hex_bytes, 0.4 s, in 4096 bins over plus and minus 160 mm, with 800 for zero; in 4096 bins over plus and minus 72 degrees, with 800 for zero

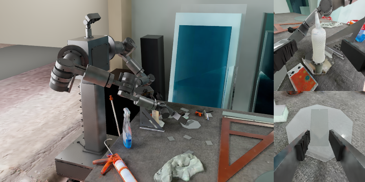R 374 873 1685, 69 64 35, 45 0 -89, 34. L 99 732 1790, 42 27 -87, -90 0 -44, 80. Camera 896, 0 34 94, 100 0 0

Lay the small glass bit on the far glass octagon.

80C8067FF8037FB7F37468008008008008008002BD
